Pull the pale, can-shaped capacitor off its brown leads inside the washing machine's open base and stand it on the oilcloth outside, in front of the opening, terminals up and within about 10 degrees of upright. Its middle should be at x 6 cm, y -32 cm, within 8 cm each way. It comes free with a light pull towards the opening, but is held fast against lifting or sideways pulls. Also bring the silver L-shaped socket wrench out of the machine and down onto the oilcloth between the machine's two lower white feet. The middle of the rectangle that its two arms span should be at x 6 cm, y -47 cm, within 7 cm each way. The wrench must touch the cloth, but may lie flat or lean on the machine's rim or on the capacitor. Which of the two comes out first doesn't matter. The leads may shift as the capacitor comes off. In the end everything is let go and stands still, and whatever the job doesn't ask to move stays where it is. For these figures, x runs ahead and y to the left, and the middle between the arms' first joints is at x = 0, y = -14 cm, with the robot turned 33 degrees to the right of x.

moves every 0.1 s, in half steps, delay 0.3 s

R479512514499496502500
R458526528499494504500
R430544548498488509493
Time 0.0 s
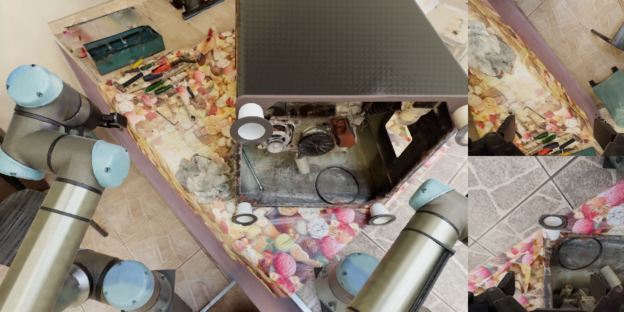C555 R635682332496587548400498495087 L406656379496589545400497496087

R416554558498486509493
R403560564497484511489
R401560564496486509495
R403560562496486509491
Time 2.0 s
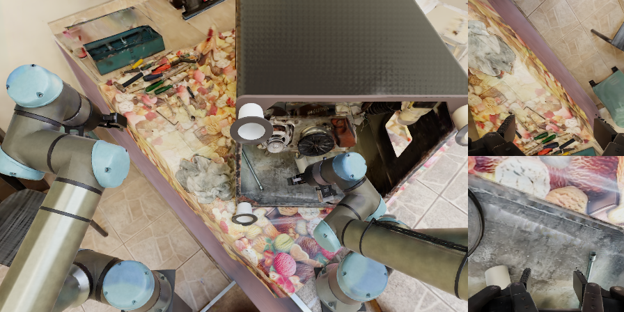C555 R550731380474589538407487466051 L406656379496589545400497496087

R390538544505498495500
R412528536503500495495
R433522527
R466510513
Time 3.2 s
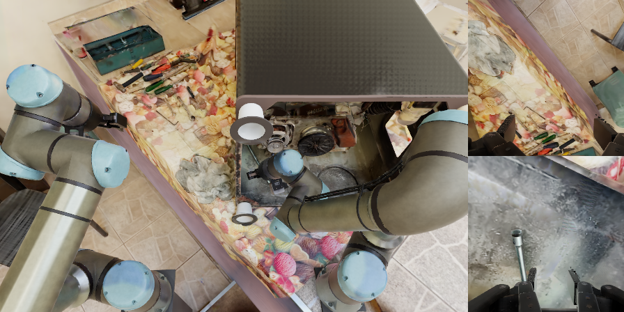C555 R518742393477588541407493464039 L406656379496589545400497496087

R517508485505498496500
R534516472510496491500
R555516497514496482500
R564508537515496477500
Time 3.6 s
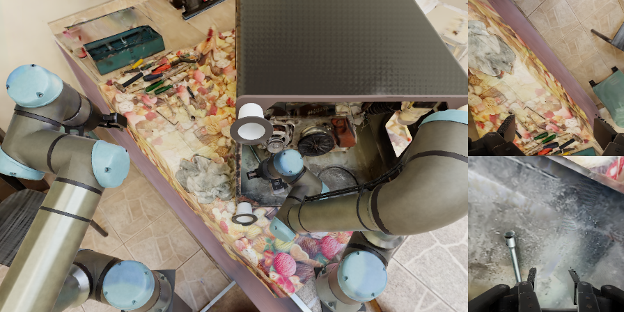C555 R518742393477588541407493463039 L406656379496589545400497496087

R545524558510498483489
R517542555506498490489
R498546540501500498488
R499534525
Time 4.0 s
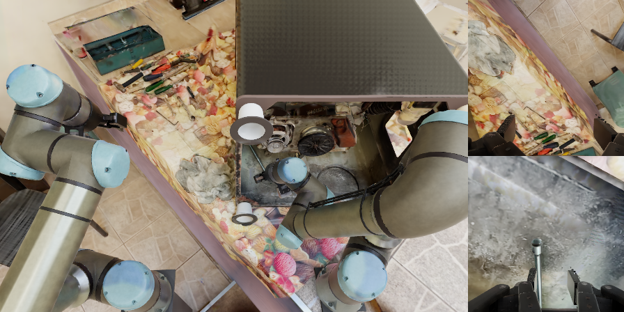C555 R529745396486586549408508461038 L406656379496589545400497496087

R499522511
R498516509
R501508504500500500473
R501504502500500500473
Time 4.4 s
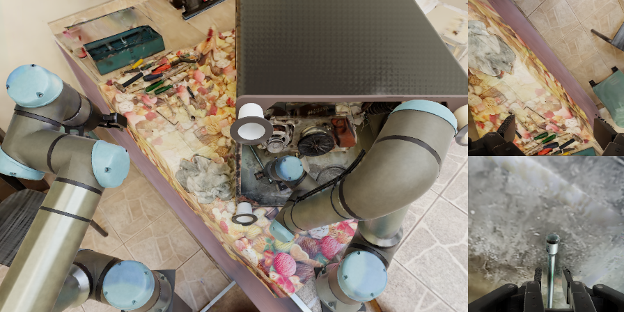C555 R528751401487586549408509461026 L406656379496589545400497496087

R501502498498500501475
R501502498498500499489
R502502499499500498490
R502502499500500500490
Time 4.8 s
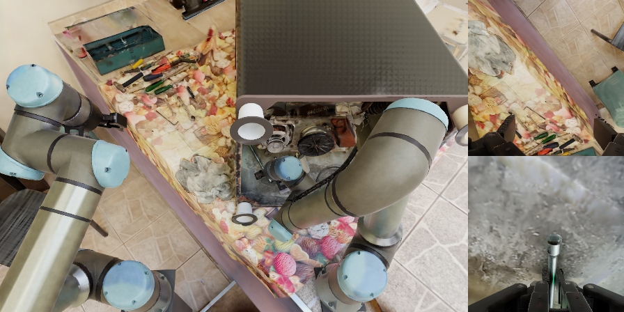C555 R528752402487586549408509461010 L406656379496589545400497496087

hold
hold
hold
hold
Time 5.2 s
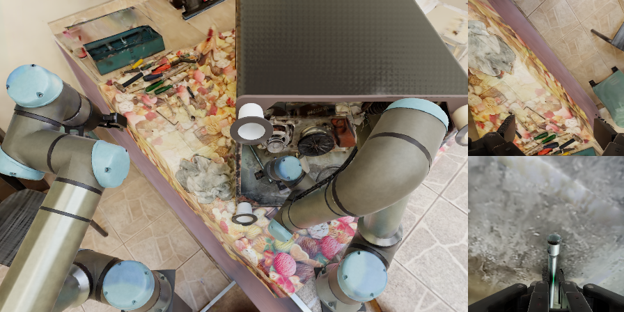C555 R528752402487586549408508461010 L406656379496589545400497496087

R499496488
R498490478
R495486460
R493484452
R494488446
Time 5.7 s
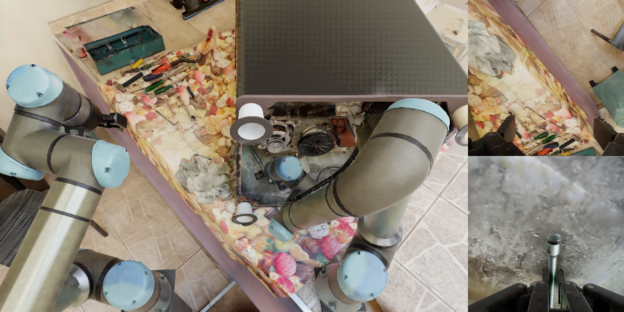C555 R528752401487586549408508461010 L406656379496589545400497496087

R493490450
R496494470
R497496488
hold
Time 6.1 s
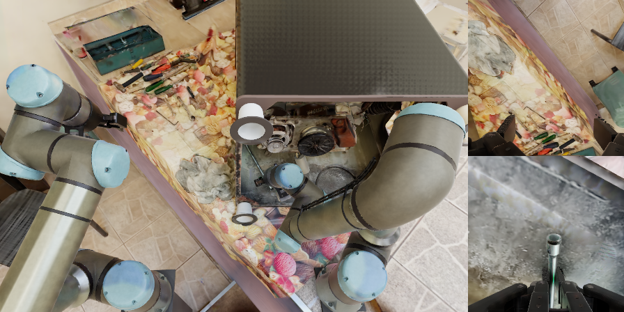C555 R527750392487586549408508461010 L406656379496589545400497496087

hold
R519490493498482499490
R538482486495464497490
R557474472493448496490
R563472464493446496490
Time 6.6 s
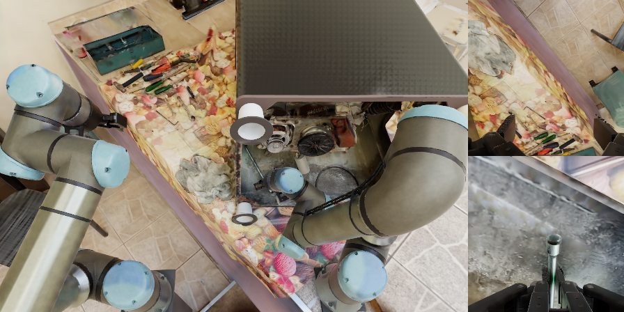C555 R527750389487587548409508460010 L406656379496589545400497496087

R569470448493444498490
R572470439494444500490
R573472426496446501490
R574472422496450501490
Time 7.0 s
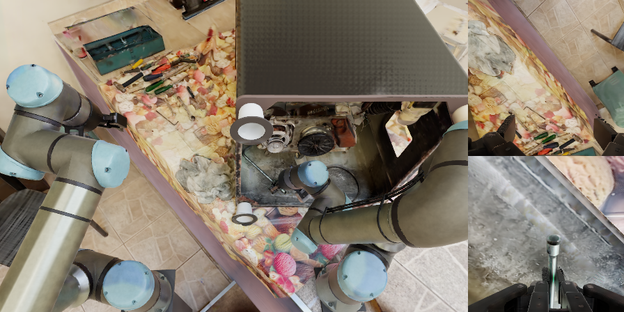C555 R537745384475589538426508433010 L406656379496589545400497496087

R576478421499454502490
R580482427501456504490
R585490431503456503490
R588494437505458503490
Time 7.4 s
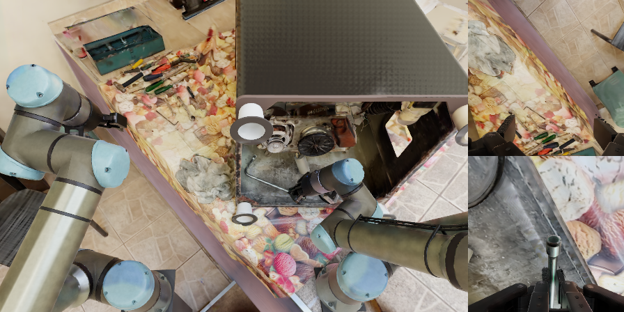C555 R553740368463590523456505410010 L406656379496589545400497496087

R583498440505458505490
R574498443508460506490
R557496441506454507490
R545496438504452505490
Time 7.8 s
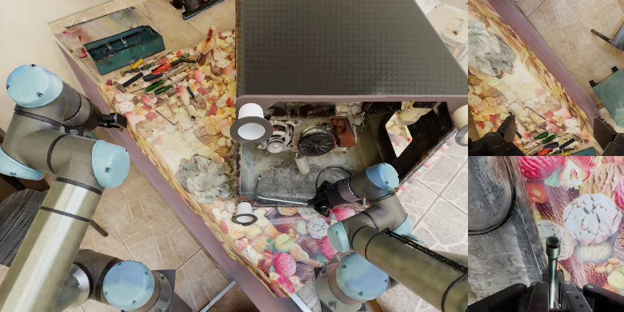C555 R567739357457589515479506402010 L406656379496589545400497496087

R531524446502452506490
R523554454501458504490
R512568474499474502490
R506558490501488502490
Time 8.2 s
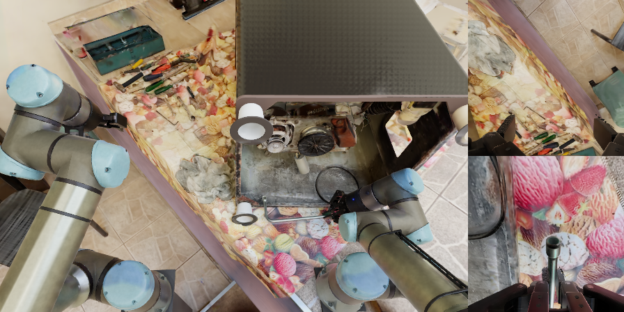C555 R578740345451587502512509401010 L406656379496589545400497496087

R502538501
R502524499
R500510500
R500504500
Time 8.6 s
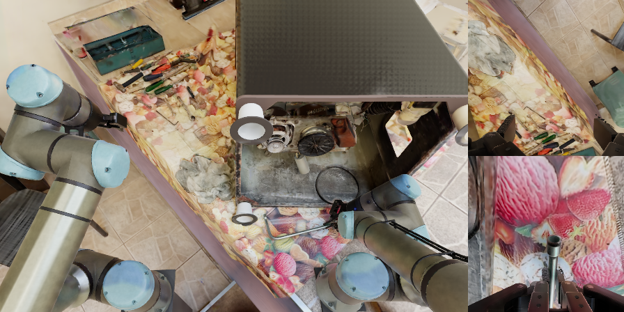C555 R579750342450586496523509403010 L406656379496589545400497496087

hold
hold
hold
hold
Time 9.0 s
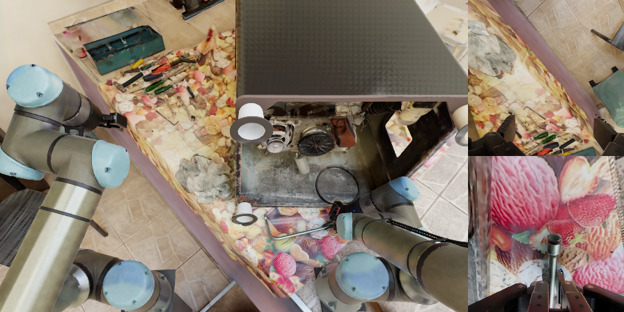C555 R579752341449586496523509403010 L406656379496589545400497496087

R501500502500500500521
R501500502500500500521
R500500500500500500521
R502500499500500500510
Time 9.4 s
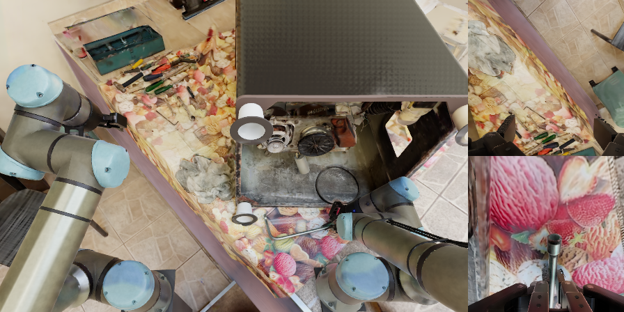C555 R579752341449586496523509403010 L406656379496589545400497496087

hold
hold
hold
hold
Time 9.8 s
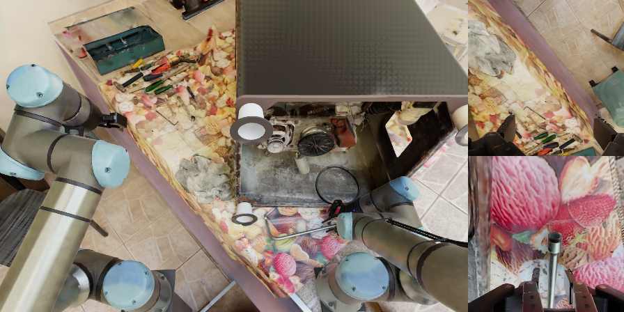C555 R579752342449586496523509403031 L406656379496589545400497496087

R499474504499504498500
R498448509501508498500
R490426532504524491500
R482424548505538486500
R474438563504548482506
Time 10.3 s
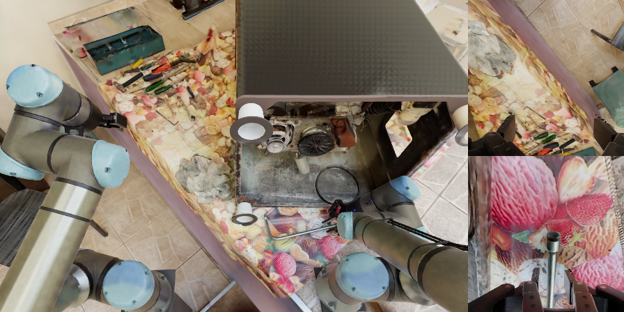C555 R579750342450586496522508403031 L406656379496589545400497496087

R474456565506548484506
R472472566506550484509
R472478566508552483500
R472484564508554483506
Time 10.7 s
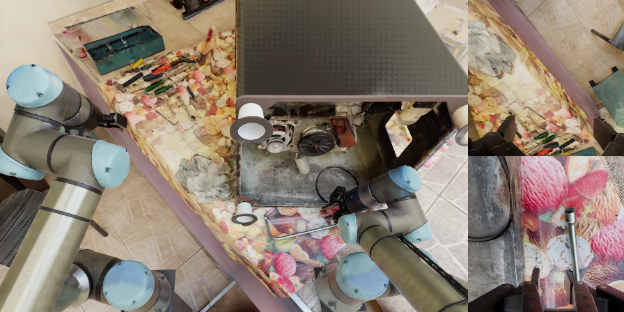C555 R576736352460591511495510401037 L406656379496589545400497496087

R474486563510556485500
R475486561513556488506
R478486558516556489500
R481490553519556493507
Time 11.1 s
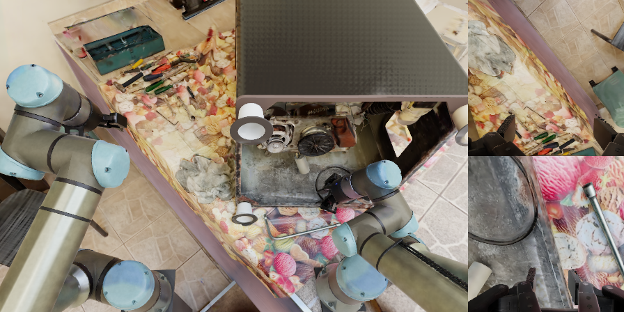C555 R571733363474593526467517407042 L406656379496589545400497496087

R485492550519556495500
R487496545524554496507
R490500540524554496500
R488504539528552497508
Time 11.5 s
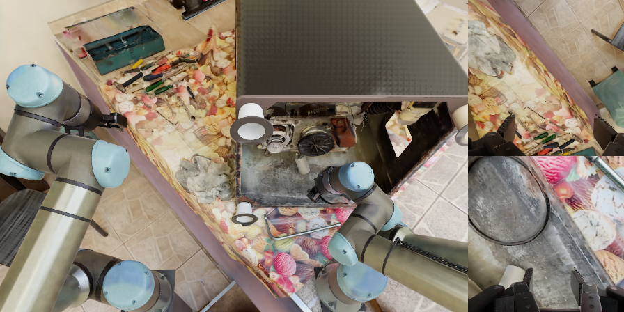C555 R567730375495590544434530431051 L406656379496589545400497496087

R487510537528552497505
R483514536532550495509
R482516534534548495500
R478520535536548494509
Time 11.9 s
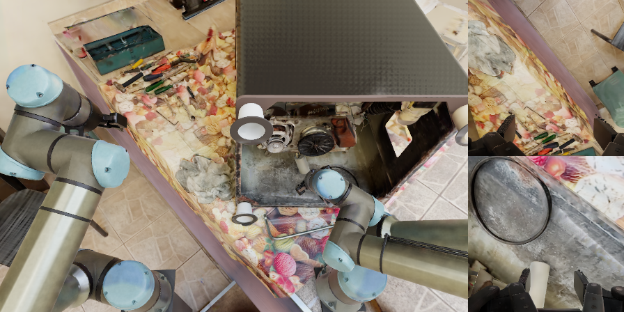C555 R565731382514581557417541462059 L406656379496589545400497496087

R478522533536546494505
R477526531534544495510
R476526527534542495505
R486516516522526496505
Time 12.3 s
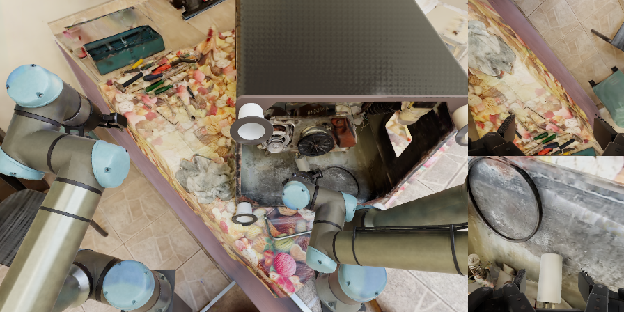C555 R562734388533569565412547495066 L406656379496589545400497496087

R493506506510510497500
hold
hold
hold
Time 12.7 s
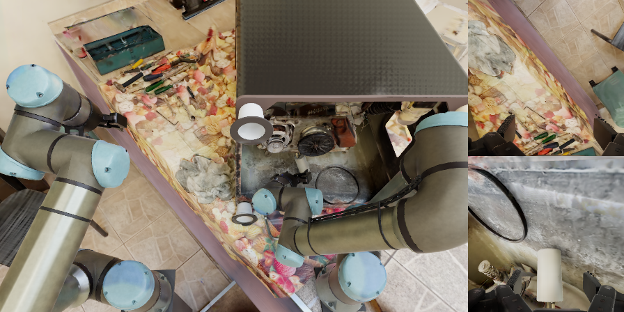C555 R558738392550556567415548523074 L406656379496589545400497496087

R509508516
R517516531
R530526550500500500495
R536530555500500500495
